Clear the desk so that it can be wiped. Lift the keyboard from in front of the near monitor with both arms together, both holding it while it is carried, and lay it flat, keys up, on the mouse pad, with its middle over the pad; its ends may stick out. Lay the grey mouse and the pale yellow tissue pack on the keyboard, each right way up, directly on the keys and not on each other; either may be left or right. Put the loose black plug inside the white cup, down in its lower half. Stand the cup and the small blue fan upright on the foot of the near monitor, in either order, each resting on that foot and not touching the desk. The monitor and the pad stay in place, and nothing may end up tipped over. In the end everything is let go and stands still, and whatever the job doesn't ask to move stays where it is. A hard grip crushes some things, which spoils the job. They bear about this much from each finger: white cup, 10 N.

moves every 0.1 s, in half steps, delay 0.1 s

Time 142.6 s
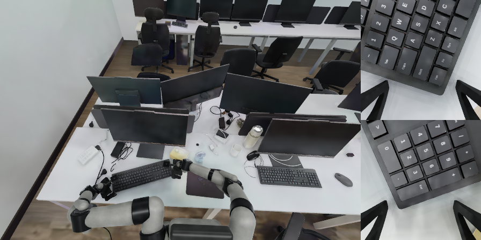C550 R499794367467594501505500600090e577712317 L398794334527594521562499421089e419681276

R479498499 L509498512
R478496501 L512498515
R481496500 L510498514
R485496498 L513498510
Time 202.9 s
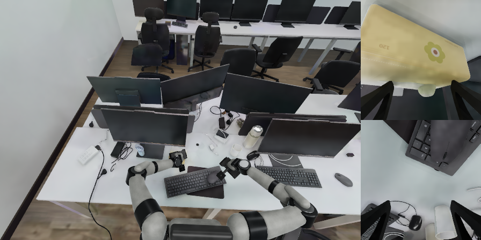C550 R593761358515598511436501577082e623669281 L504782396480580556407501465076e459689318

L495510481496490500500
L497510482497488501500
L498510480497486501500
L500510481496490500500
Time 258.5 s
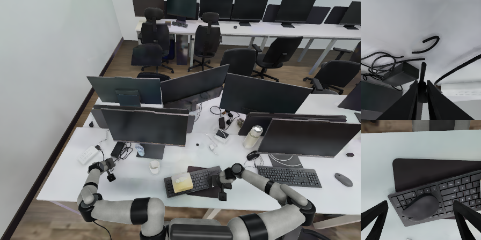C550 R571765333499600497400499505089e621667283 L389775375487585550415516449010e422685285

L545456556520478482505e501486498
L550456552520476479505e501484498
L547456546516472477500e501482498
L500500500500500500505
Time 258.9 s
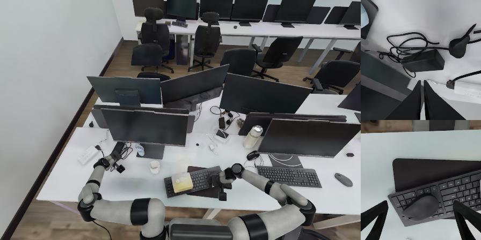C550 R571765333499600497400499505089e621667283 L398768385490580559427534441003e422683285

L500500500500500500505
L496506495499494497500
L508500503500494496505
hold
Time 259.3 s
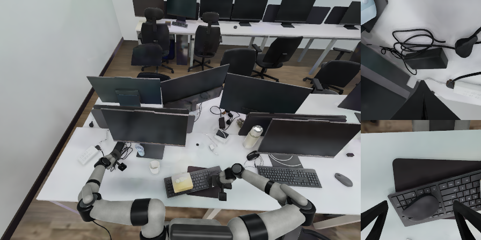C550 R571765333499600497400499505089e621667283 L399766385489580559430536439000e422682285

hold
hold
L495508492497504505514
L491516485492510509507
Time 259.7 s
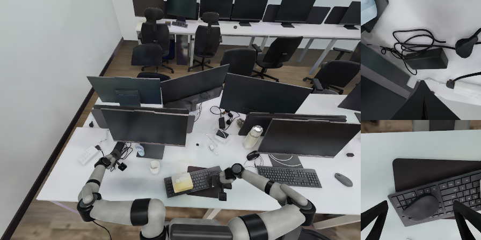C550 R571765333499600497400499505089e621667283 L399766385489580559430536439001e422682285

L486528473485516517509
L483536466483518520500
L483540463482520522512
L482542461479522522509
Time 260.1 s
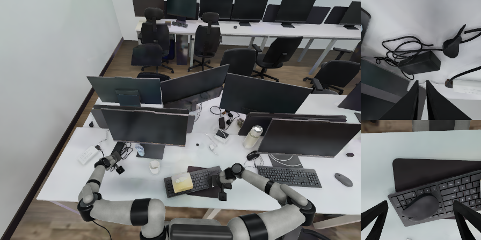C550 R571765333499600497400499505089e621667283 L396771380485584552418519445013e422683285

L484542462480520521513
L488540467483516516509
L492532474486512510506
L493528481491508506500
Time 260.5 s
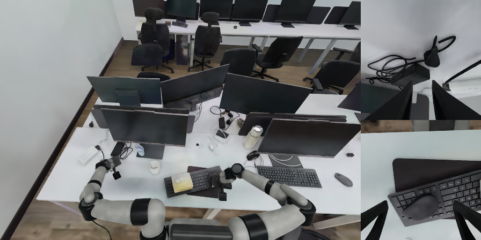C550 R571765333499600497400499505089e621667283 L393777375479587544412503453026e422684286

L492524486
L492524486
L493520489
L494516491
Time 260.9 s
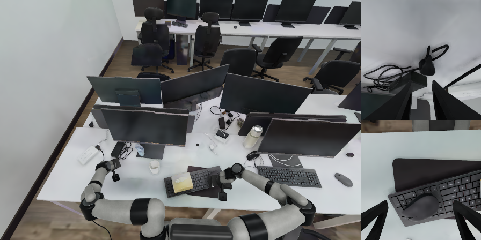C550 R571765333499600497400499505089e621667283 L392781373479588543411501455026e422686286

L494514494
L494514494
L493514493
L495514492
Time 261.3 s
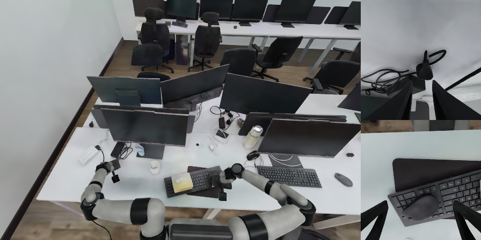C550 R571765333499600497400499505089e621667283 L392783372479588543411501455026e423687287

L496510495
L498506496
L497506498
L497504498
L498506496
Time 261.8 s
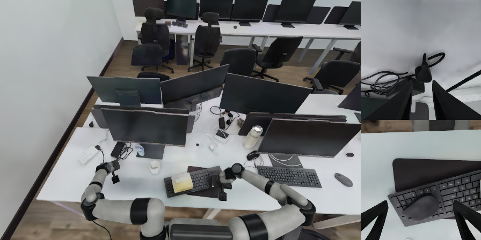C550 R571765333499600497400499505089e621667283 L391783371479588543411501455026e423687287

L499504497
L497504498
hold
hold
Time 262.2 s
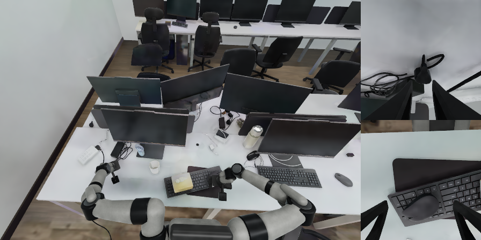C550 R571765333499600497400499505089e621667283 L391784371479588543411500455026e423688287

hold
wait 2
L498510503
L495520508
L496530507500502500495
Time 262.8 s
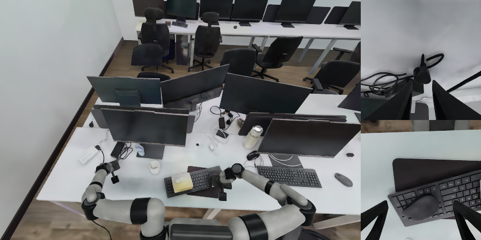C550 R571765333499600497400499505089e621667283 L390785372479588543411500455026e423689287

L500532507498504499495
L501522503
L501516503
L501514503
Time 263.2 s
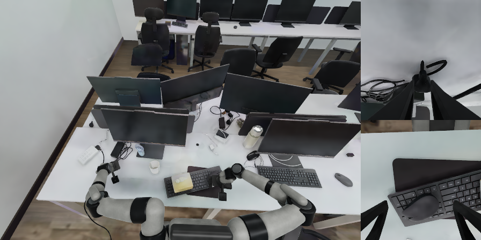C550 R571765333499600497400499505089e621667283 L389789374479587544410501457021e425694290

L499516502
L503516499
L502514501
L500512500
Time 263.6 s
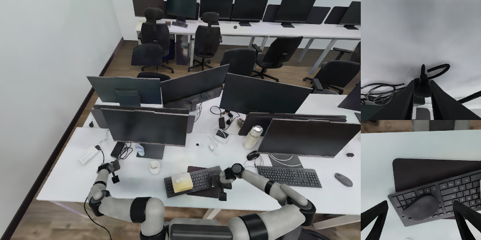C550 R571765333499600497400499505089e621667283 L389792375479588544410500457021e426696292

L500510500
L501512498
L500512500
L500510500
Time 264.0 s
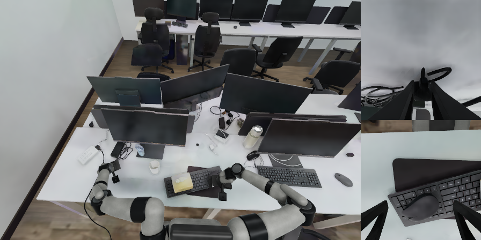C550 R571765333499600497400499505089e621667283 L389793375479587544410500457021e426698293

L501506498498500499495
L502504497498500499495
L499502497500500500490
L499502497500500500491
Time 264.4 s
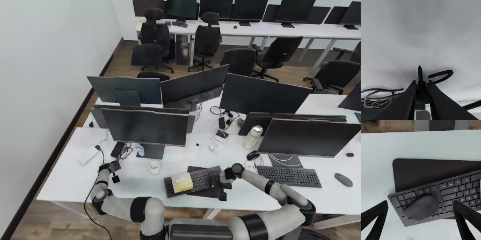C550 R571765333499600497400499505089e621667283 L389794376479588544410501457016e427699293

L502502497498500499495
L502502497498500499495
L499502497500500500495
L499502497500500500505
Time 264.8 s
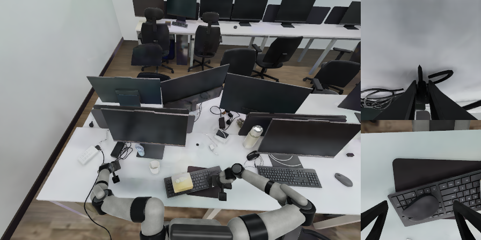C550 R571765333499600497400499505089e621667283 L389794375480588544410501457016e427699293

L501502498
L503502499
L500496500
L502490501
L506480499
L507468500
L504456500
L504442505
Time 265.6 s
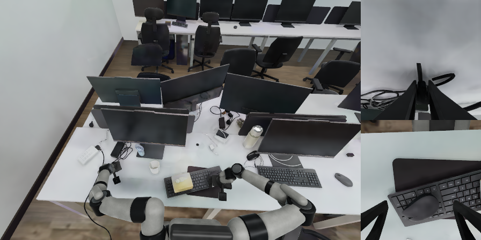C550 R571765333499600497400499505089e621666283 L392792373482589542409502457016e425695291

L502440504
L502442504
L497460505
L493476507
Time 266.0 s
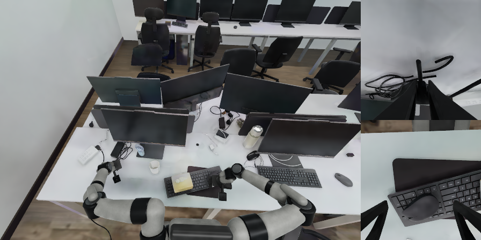C550 R571765333499600497400499505089e621666283 L394783373481588543409501458015e423689288

L494490506
L497492505
L497492505
L497492505
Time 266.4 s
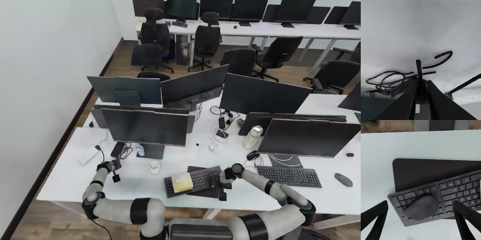C550 R571765333499600497400499505089e621666283 L394783373481588543410501457015e423688288

L497492505
L498494503
L499496502
hold
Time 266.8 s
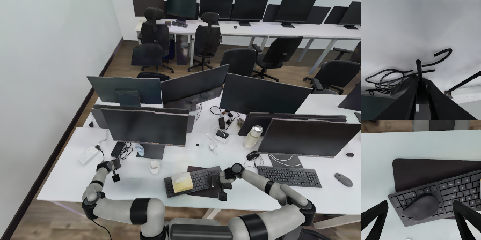C550 R571765333499600497400499505089e621666283 L393782374480588543410501457015e423687288

hold
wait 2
L510492499498492496500
L522484499496486491500
L538470500493480484500
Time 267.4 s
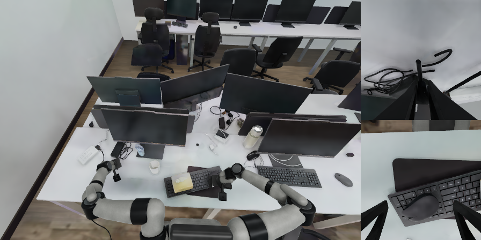C550 R571765333499600497400499505089e621666283 L394782373480589542412502453015e423686287

L545464495491474480500
L550460496492470479500
L550460496492470479500
L548462495492470479500
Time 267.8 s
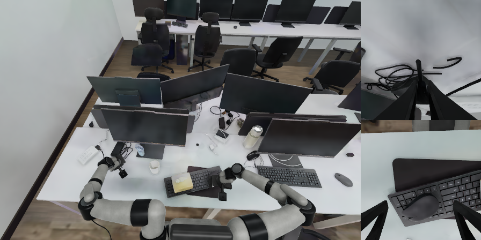C550 R571765333499600497400499505089e621666283 L405774372487594532425512435015e423680285

L547462496492470479500
L549464497492470479500
L549464497491470480500
L552468497491470480500
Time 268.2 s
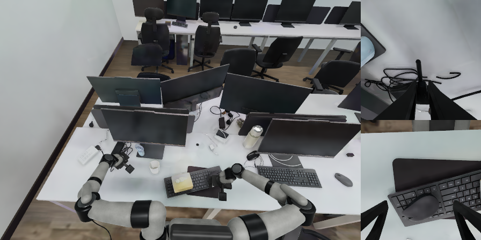C550 R571765333499600497400499505089e621666283 L414768371495597525442517421015e423676284

L554470496492470479500
L553474495492470479500
L550476496492470479500
L549478497492470479500
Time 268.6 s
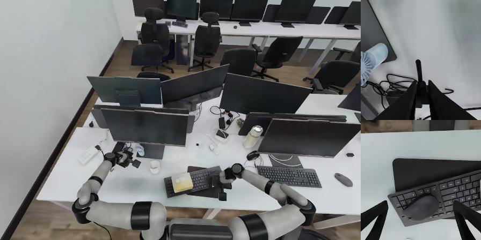C550 R571765333499600497400499505089e621666283 L425763370505598519464519409015e423673282

L552482497492470479500
L553484495492470479500
L554486496492470479500
L554486496492470479500
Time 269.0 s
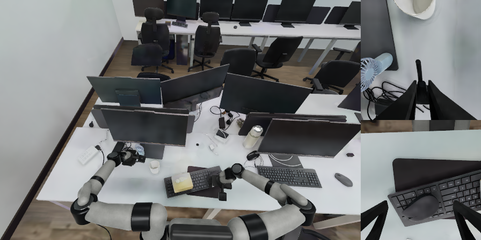C550 R571765333499600497400499505089e621666283 L436759369517597515488517402015e423671281

L556488497492470479500
L556490497492470479500
L552490499494472480500
L536492503497484486500
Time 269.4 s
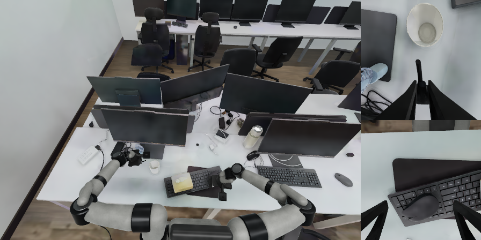C550 R571765333499600497400499505089e621666283 L447757368529595513512510401015e423670281

L528494503497486489500
L528494503497484489500
L533494504499486490500
L528496503500488493500
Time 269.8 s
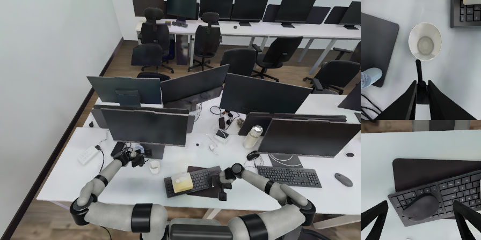C550 R571765333499600497400499505089e621666283 L452756367535593514524505403015e423669281

L518498504500492496500
L516498505500494496500
L514496504500494496500
L516496505500494496500
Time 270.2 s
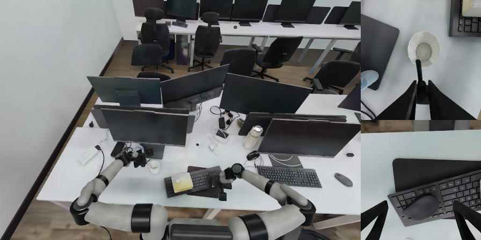C550 R571765333499600497400499505089e621666283 L455756367537592514531502405015e423669281

L516496505500496496500
L513498506500496496500
L516498505502494497500
L513498506502496497500
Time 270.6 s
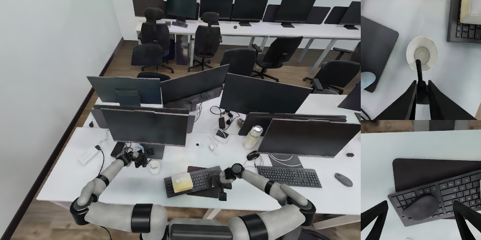C550 R571765333499600497400499505089e621666283 L457755367540591515534500406015e423669281

L510498504
L504500505
L503500507
L504500505
L502500504
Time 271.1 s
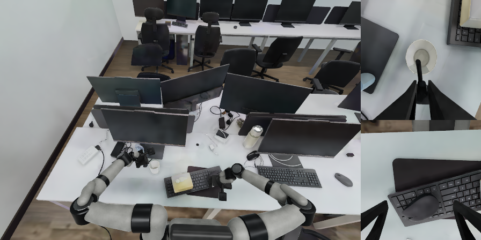C550 R571765333499600497400499505089e621666283 L458755367540590515535500406015e423669281

L501500503
hold
hold
hold
hold
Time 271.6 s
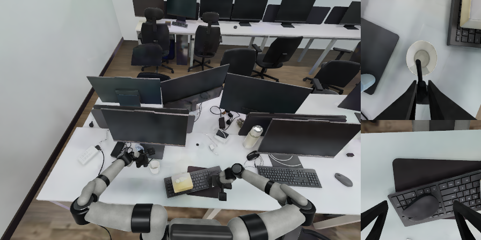C550 R571765333499600497400499505089e621666283 L458755367541590515535500406015e424669281

hold
L520502510
L540502515
L556504520
L559500522
L548504518
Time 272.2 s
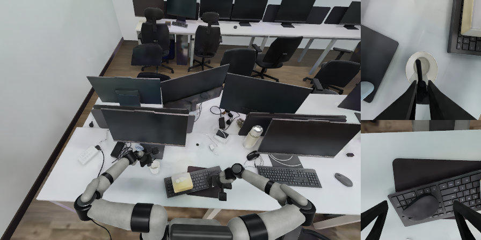C550 R571765333499600497400499505089e621666283 L465756370540590515536500407015e424672285

L533512511
L513520506
L503526502
L493530500
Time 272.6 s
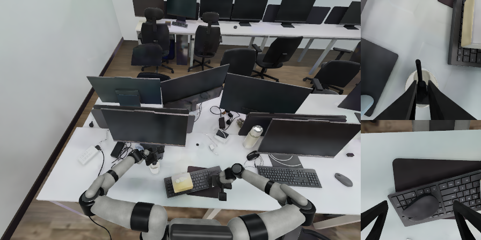C550 R571765333499600497400499505089e621666283 L472758372542590515534500406015e426675289

L490530501
L494528501
L496528500
L494528501
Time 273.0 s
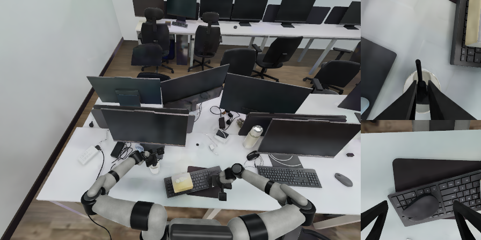C550 R571765333499600497400499505089e621666283 L472764372542590516535500406015e426678290

L493530503
L494530501
L496530500
L494528501
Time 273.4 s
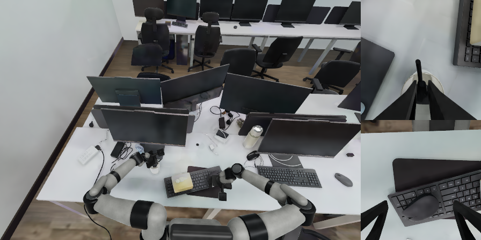C550 R571765333499600497400499505089e621666283 L472768372542590516535500406015e426680291

L493530500
L496518500
L496516500
L494516501
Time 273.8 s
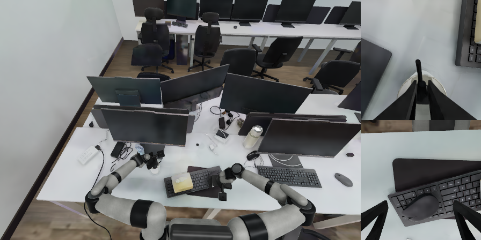C550 R571765333499600497400499505089e621666283 L472772372542590515535500406015e426683292

L494520501
L494514499
L493512500
L494510501
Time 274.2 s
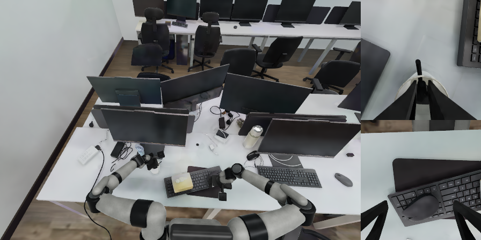C550 R571765333499600497400499505089e621666283 L472775372542590515535500406015e427684293

L494514501
L494514501
L493514500
L493510500
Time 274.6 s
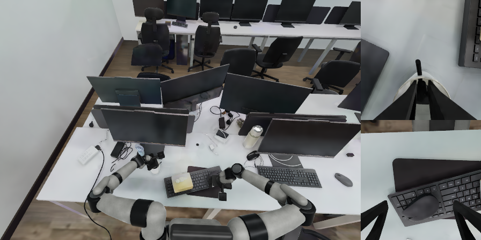C550 R571765333499600497400499505089e621666283 L472777372542590515535500406015e427685293

L494504501
L494502501
L494502501
L494502501
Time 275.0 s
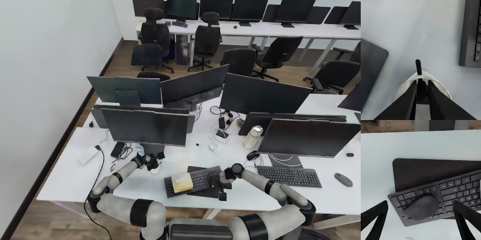C550 R571765333499600497400499505089e621666283 L472777372541590515535500406015e427686293

L496502502
hold
hold
hold
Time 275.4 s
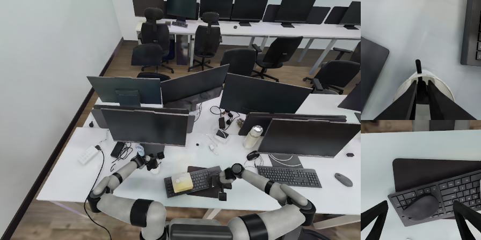C550 R571765333499600497400499505089e621666283 L471778372541590516535500406015e427686293

hold
L500500500500500500514
L501500498500500500507
hold
hold
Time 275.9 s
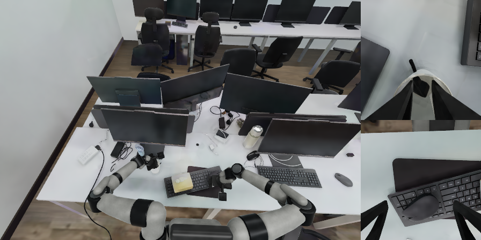C550 R571765333499600497400499505089e621666283 L471777372541590516535500406023e427686293

hold
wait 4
L498480499
L497460498
L494444499
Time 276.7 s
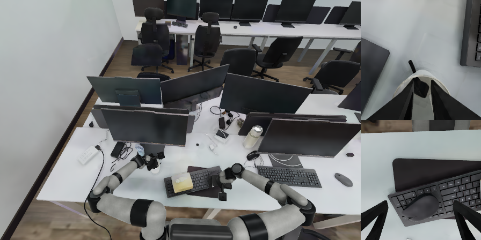C550 R571765333499600497400499505089e621666283 L472776372541590516535501406022e427685293

L488440497
L493450496498500499512
L498458496498500499512
L501474494499506506519
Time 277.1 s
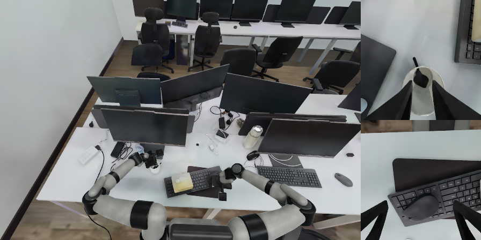C550 R571765333499600497400499505089e621666283 L470766372541590516535501406033e426679290

L503482492499512513512
L504488493501520522512
L504494493501526524507
L509494496501528524510
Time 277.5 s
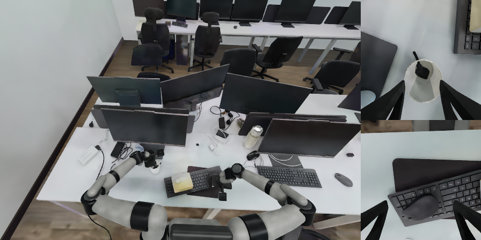C550 R571765333499600497400499505089e621666283 L469764371529595514524506403049e427676290

L509496496500528526506
L508496495502526527509
L509496496502526527506
L509494496502528527509
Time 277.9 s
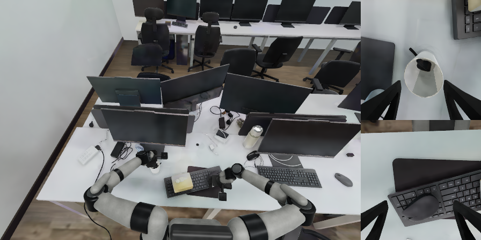C550 R571765333499600497400499505089e621666283 L469764370515598511507510401058e428675292

L508496498500528526506
L508496495500526526509
L507496497502526527507
L508494495502526527509
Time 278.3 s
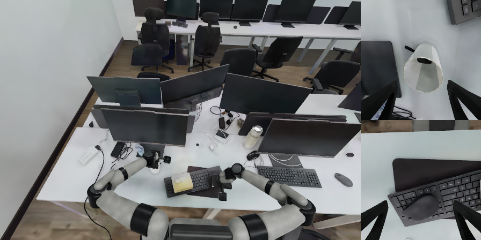C550 R571765333499600497400499505089e621666283 L469764369496599512484511402069e431673295

L508494498502526527506
L507494497502526527509
L507494497502526527507
L507494497502526527509
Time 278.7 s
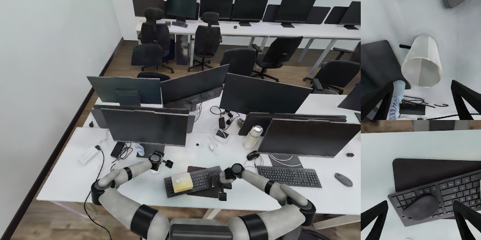C550 R571765333499600497400499505089e621666283 L469764369481597515467508406078e434672297

L507494500502526527506
L508494498501524524507
L507496497502520520505
L506496499500512512500
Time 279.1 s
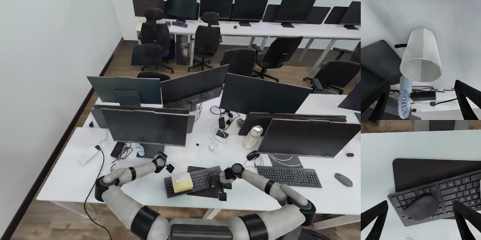C550 R571765333499600497400499505089e621666283 L470764369468592521452503413087e437670300

L504496498498504503500
L502496501
hold
hold
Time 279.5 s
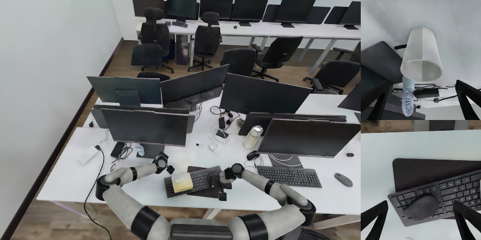C550 R571765333499600497400499505089e621666283 L470764368466591522448501414088e438670300

hold
hold
hold
hold
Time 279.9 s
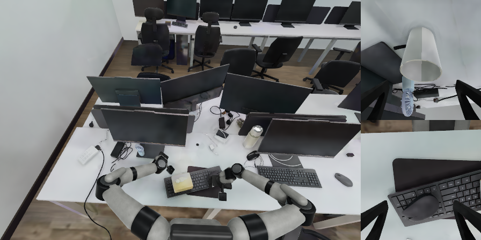C550 R571765333499600497400499505089e621666283 L470764368466591522448501414088e438670300

hold
L491514506500492500500
L482532514500484500500
L479542515500484500500
L486546503497492501500
L497526501
